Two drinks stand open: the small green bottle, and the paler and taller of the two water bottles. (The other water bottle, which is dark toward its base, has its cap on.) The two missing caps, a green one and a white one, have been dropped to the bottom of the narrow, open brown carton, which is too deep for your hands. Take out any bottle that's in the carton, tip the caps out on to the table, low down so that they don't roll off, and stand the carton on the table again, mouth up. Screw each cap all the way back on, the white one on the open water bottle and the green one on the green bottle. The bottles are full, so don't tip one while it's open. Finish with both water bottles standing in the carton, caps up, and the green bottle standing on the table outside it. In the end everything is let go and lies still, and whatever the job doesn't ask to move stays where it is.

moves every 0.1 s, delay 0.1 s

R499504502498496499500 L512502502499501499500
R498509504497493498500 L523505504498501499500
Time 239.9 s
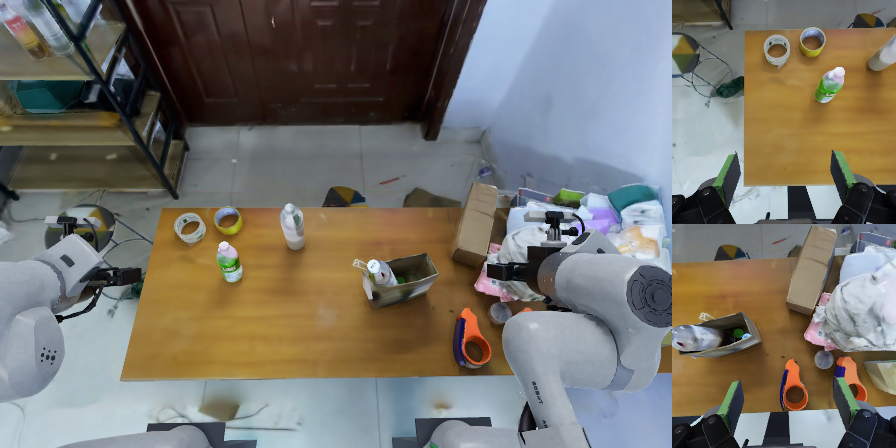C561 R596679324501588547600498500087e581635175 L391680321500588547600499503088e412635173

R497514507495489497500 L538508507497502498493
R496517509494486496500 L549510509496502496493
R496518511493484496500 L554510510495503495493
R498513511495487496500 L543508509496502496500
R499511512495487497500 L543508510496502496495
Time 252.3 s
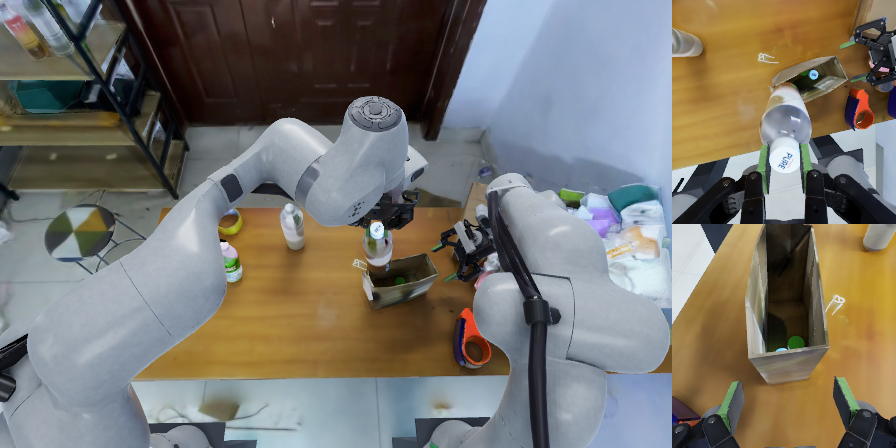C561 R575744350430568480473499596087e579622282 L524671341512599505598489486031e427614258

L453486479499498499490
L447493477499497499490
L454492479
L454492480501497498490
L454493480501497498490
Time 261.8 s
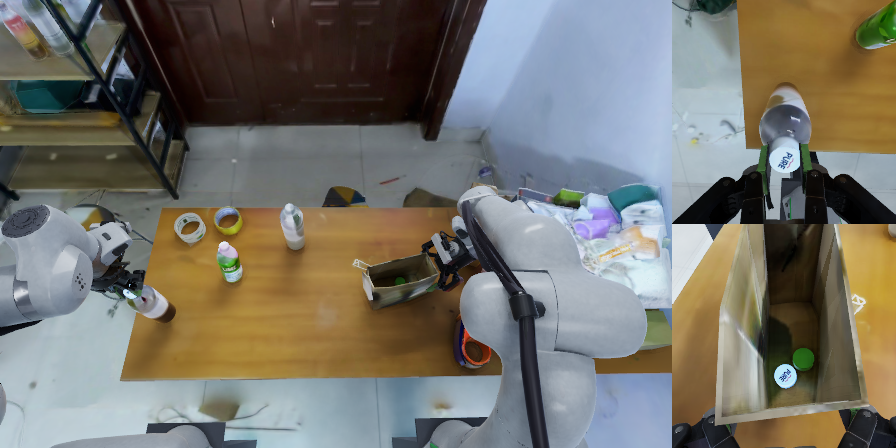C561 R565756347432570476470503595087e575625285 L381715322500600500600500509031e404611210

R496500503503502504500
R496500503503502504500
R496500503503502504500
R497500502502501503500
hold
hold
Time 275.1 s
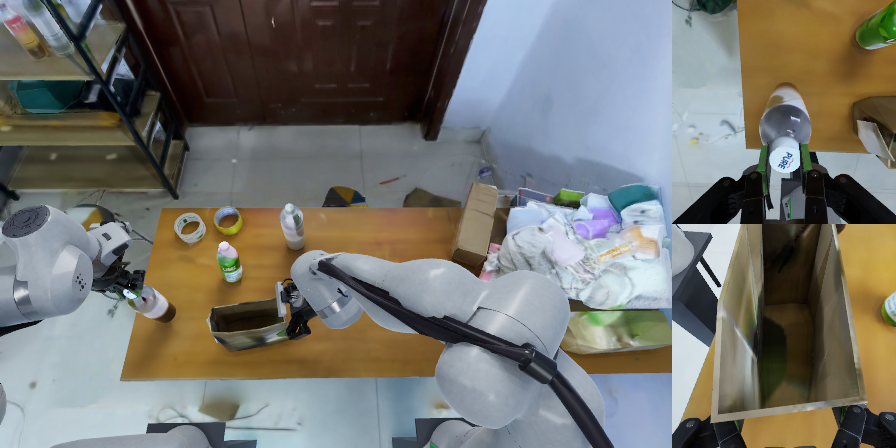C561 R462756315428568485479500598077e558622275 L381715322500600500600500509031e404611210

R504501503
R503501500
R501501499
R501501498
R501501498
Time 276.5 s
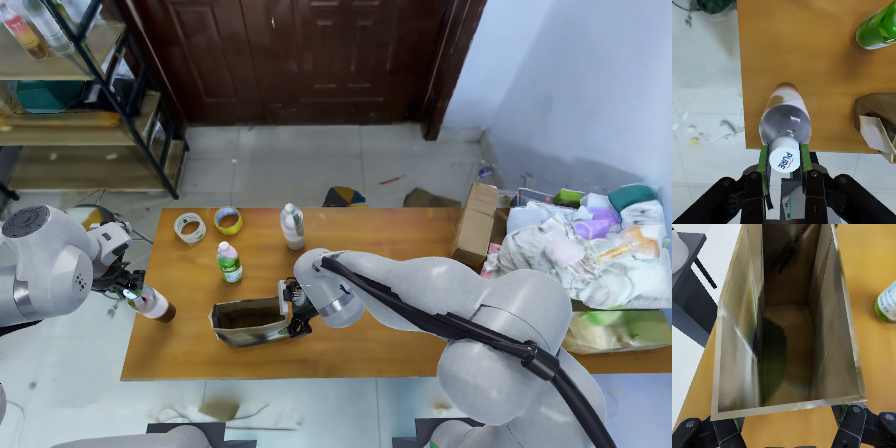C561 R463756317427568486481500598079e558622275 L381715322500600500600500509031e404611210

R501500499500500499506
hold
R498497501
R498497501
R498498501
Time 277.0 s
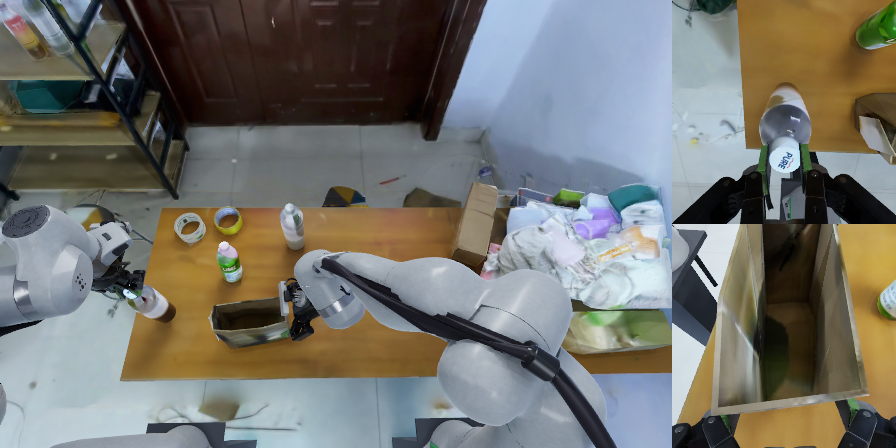C561 R464757316428568486481500598087e558622275 L381715322500600500600500509031e404611210

hold
hold
hold
R508493503 L506491499500498500490
R516485504 L511481499
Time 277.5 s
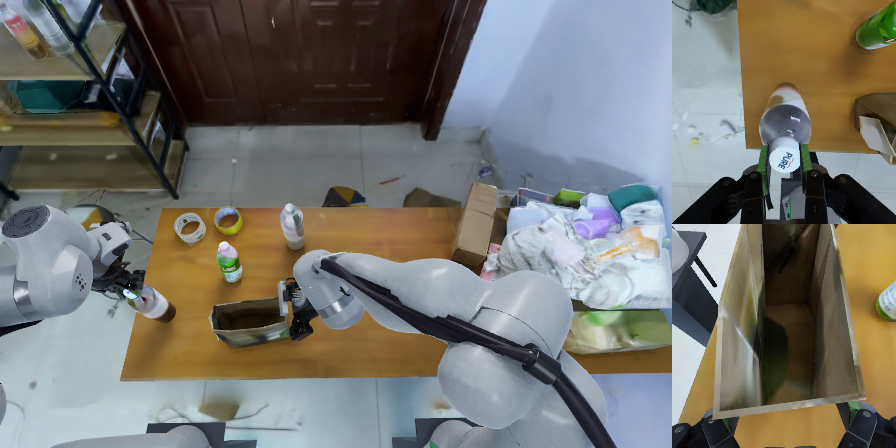C561 R463756316428568487482500598087e559621274 L381715322500600500600500510031e404611210

R532471507501498499500 L521462497500496500490
R545458506501497499500 L530445494499495500490
R553458507502494496490 L533438493500494500490
R556464506504492492490 L533439492501495499490
R552474504505491490490 L530447491501495499490
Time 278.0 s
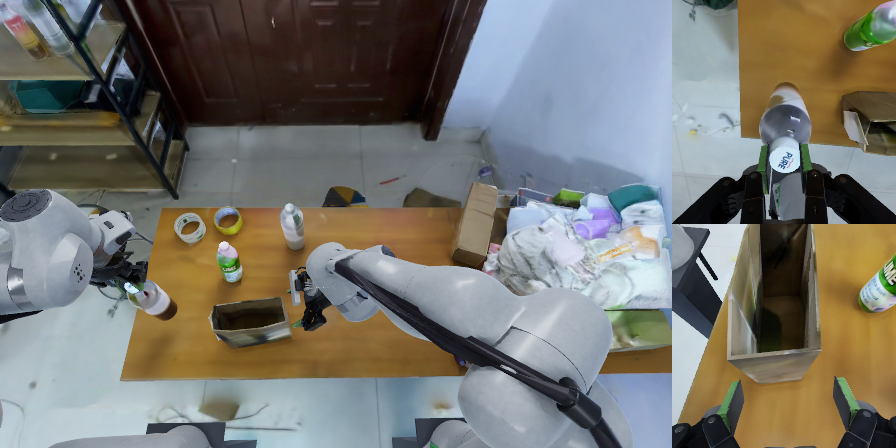C561 R474746321431571487479498598083e564616266 L388703322499600499599501515031e405613206

R549487504505490489491 L528452491500495498490
R548496506505489488492 L528454492500495498490
R548503508505489489492 L528455493499496498490
R548508511505489489487 L530455494499496498490
R548510512504488488487 L532455494499495499490
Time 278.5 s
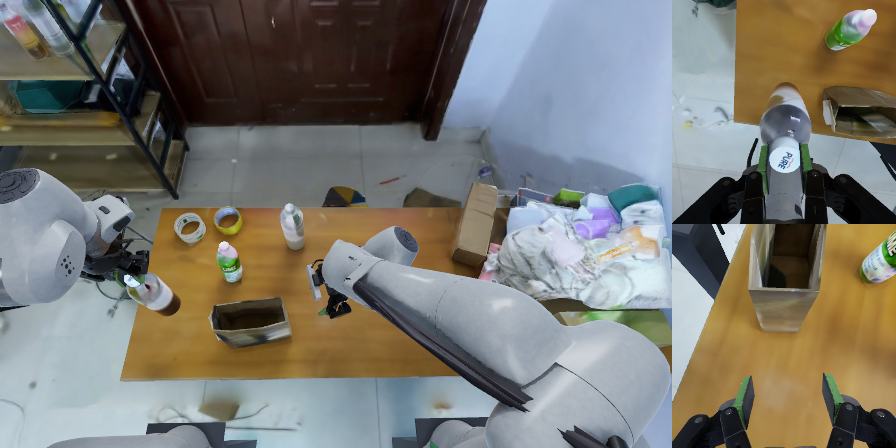C561 R492742325445582487468493594069e569611256 L396686320499600500598501520031e407615200

R547511512504488488487 L532457494499495499490
R546511513504489488500 L537460493499496499490
R547512513505489488500 L541464492499496498490
R546512512505489488500 L542468491499496498490
R547513513505489488500 L546477491499496498490
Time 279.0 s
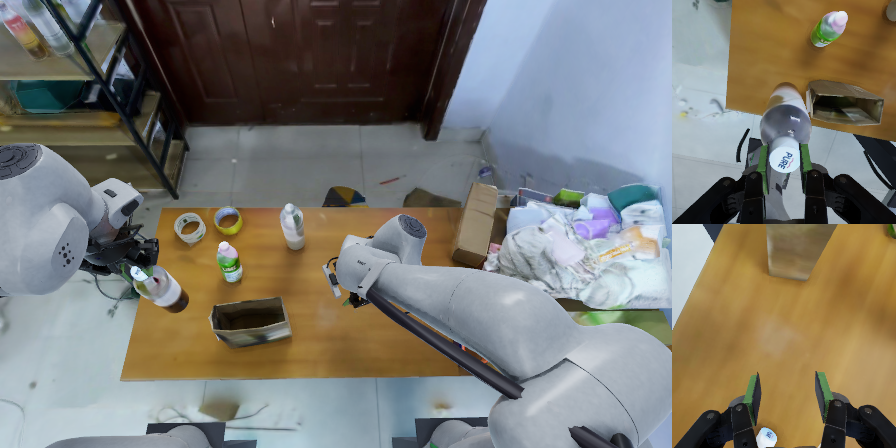C561 R508746331461591488454492589056e571611256 L408672318499600500597501526031e408615199

R547514515505489488500 L549485490499496499490
R546514516506489488500 L549491490499496499490
R547516516506489487500 L547498489499496499490
R547518517506489487500 L544503490499496498490
R545520516506490488500 L540506490499496498490
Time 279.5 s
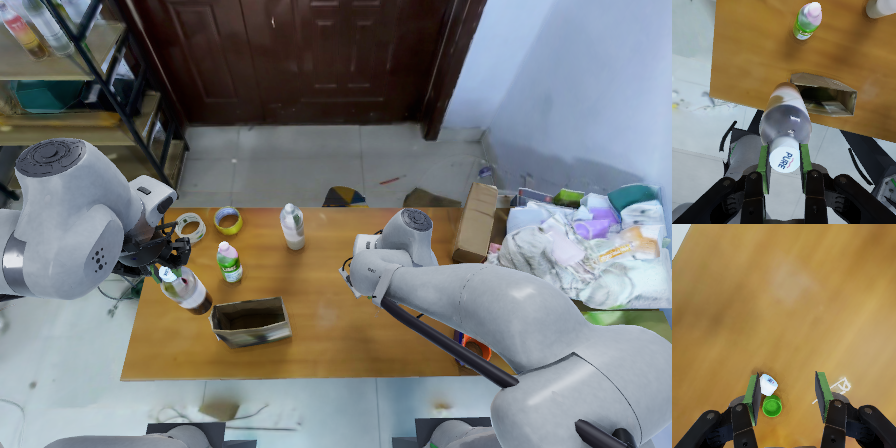C561 R525749336477597491442494581056e573611257 L424668315498600500595502530031e409616199

R542524516506490488500 L532512491499496498490
R538527514505490489500 L524516492499497499490
R532528512504491490500 L518519494500497499490
R522524508502493493500 L513516496
R516525506501494495500 L509514498501498498490
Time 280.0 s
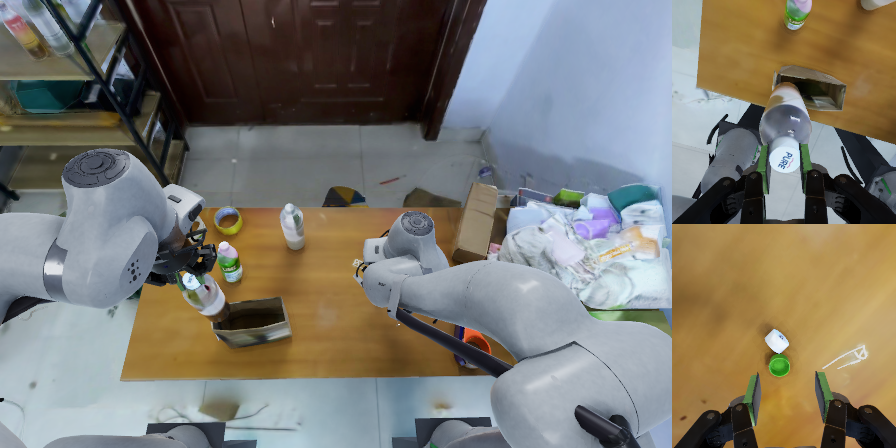C561 R539754341493600498433497574056e574612260 L434671313498600498594503534031e410616198

R511524505501495495500 L507512498
R510524504501495495500 L506511498501499497490
R508524503500496496500 L505510497
R507522502500496497500 L505509497
R505521501500497498500 L505506497
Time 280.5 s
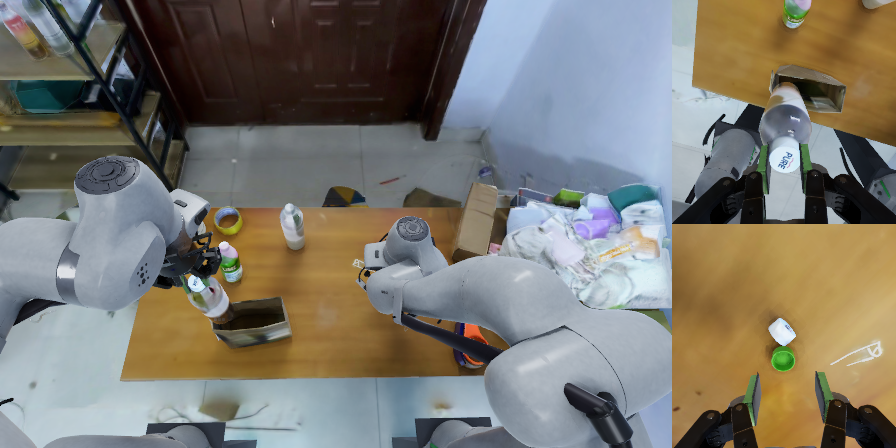C561 R542759343498600500430498571056e574613264 L435675313498600498594502535031e410616198

R504520501 L505504497
R502520500 L505503497
R502518499 L505503497
R502516499 L505503497
R502513499 L504502497
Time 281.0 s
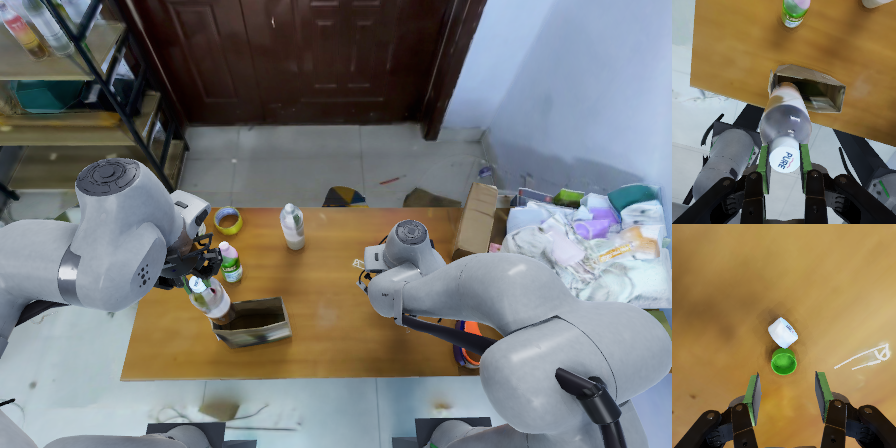C561 R543763343499600501429498571056e573615267 L435676313499600498594502535031e410616198

R502511499 L502502498
R502510499
R502510499
R501509500
R501507500 L499499502
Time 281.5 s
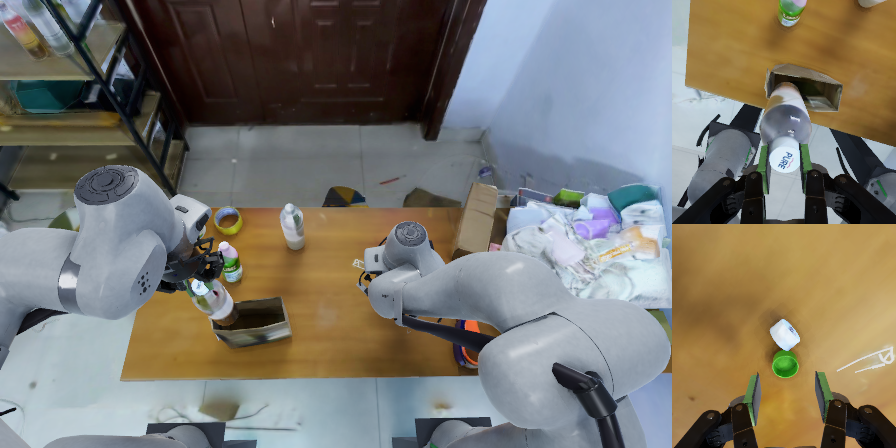C561 R543764343499600501428499570056e573615268 L436676312500600499594500535031e410617196

R500504501 L499499502
R500501502 L499499502
R499498503
R499497503
R500498502
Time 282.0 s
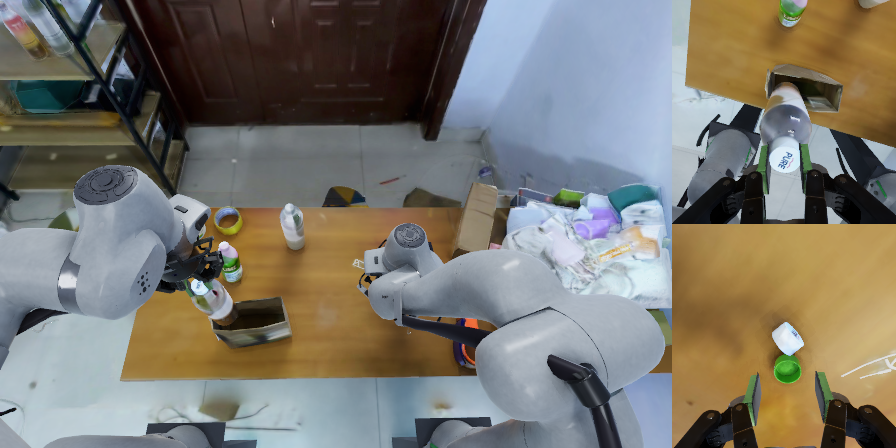C561 R543766342500600500428500569056e573616270 L436676312500600499594500535031e411617196

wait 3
L499504501
L498508500499500501490
L498513500
L498518500
L498521501
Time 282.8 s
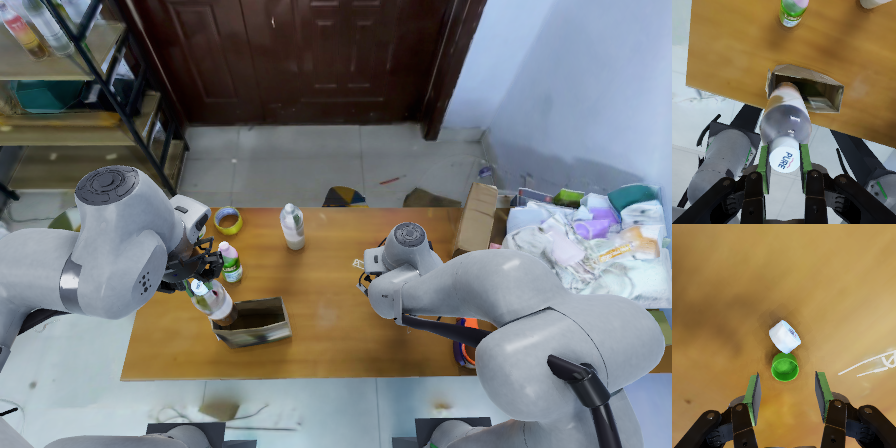C561 R543766343499600501428499569056e573616270 L436677312500600499593501536031e411617196

L499523500
L499525500
L499528500
L500531499
L500532499
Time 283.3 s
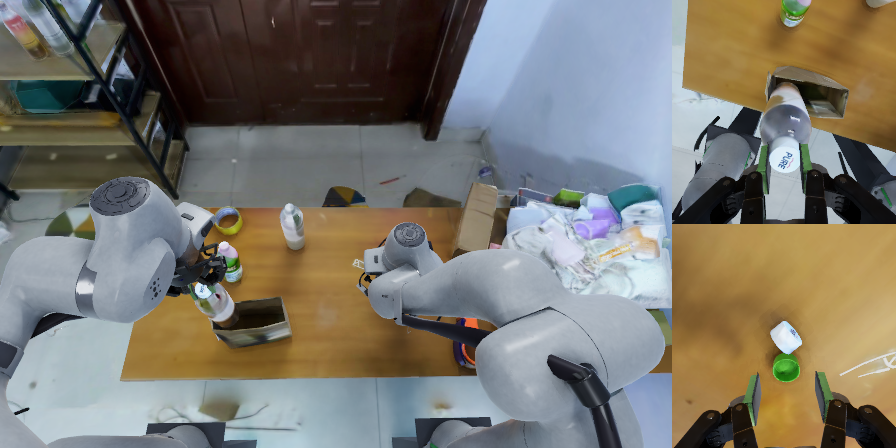C561 R543766343500600500428500569056e573616270 L435684313499600499593501536031e411617196

L500535498
L500536498
L500538498
L500539498
L500540498
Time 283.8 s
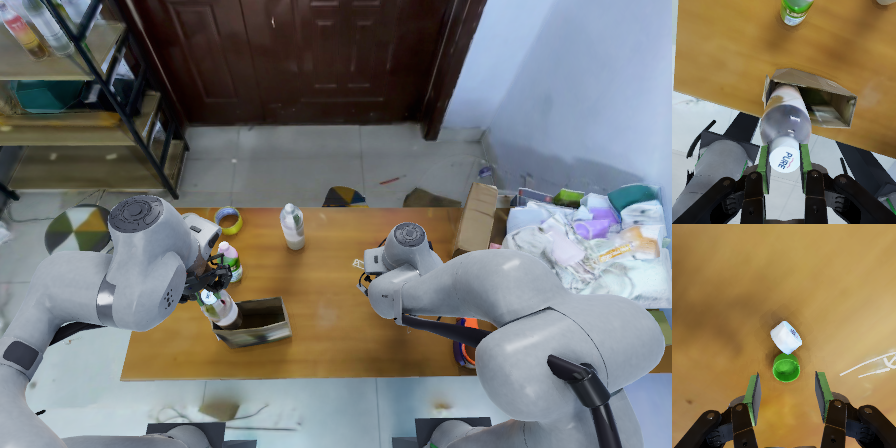C561 R543766343500600500428500569056e573616270 L435695313499600499593501537031e412617196

L501541499
L502542499
L502542499
L503531499
L503529498498502499490
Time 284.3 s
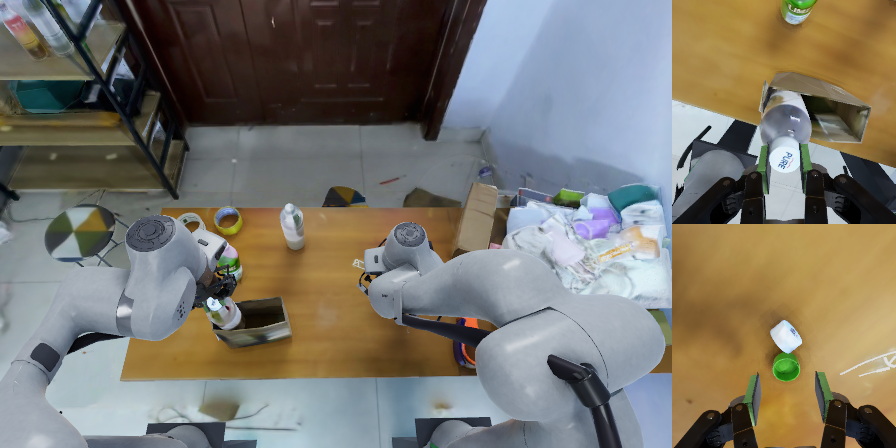C561 R544766343500600500428500570056e573616270 L435708313499600500593501537031e412617197

L503526498
L504526498
L504521498
L504520498498502500490
L504518498498502500490
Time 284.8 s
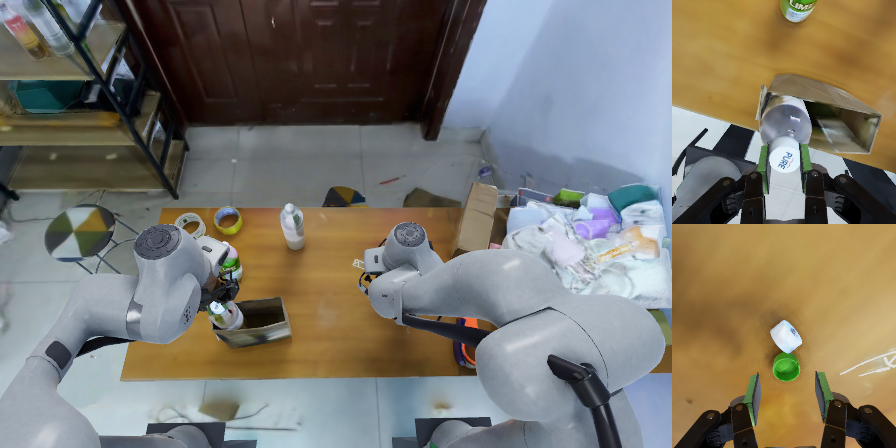C561 R544766343500600500428500570056e573616270 L434715313499600500593501537031e412615200

L504518498
L504518497
L504518497
L504518497
L504516497
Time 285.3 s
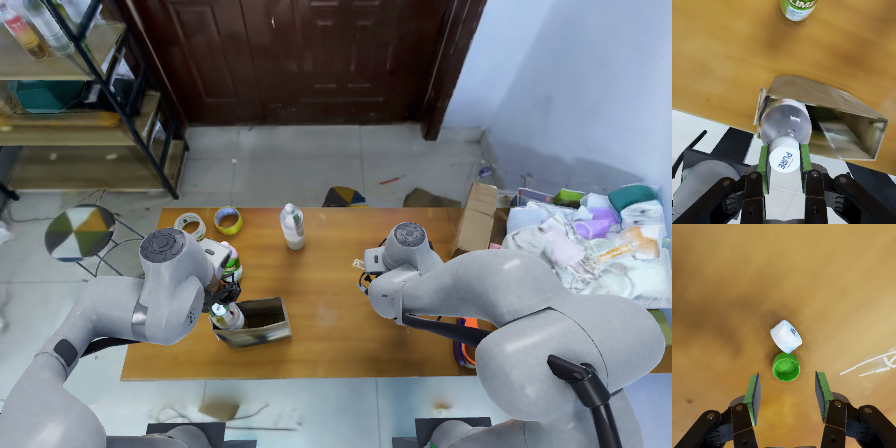C561 R544766343500600500428500570056e573616270 L434719313499600500593501537031e413615201

L504513497
L505510497
L505508497
L505508497
L504507497
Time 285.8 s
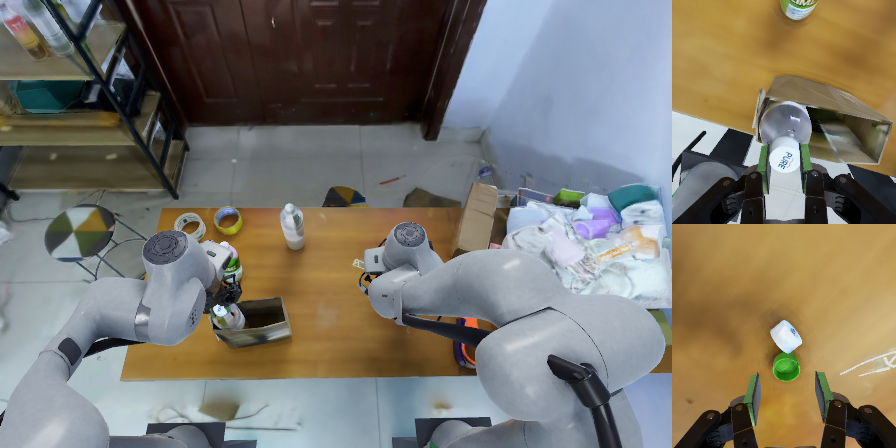C561 R544766343500600500428500570056e573616270 L434721313499600499593501537031e413614203

L504505498
L503503499
L502501499
hold
hold
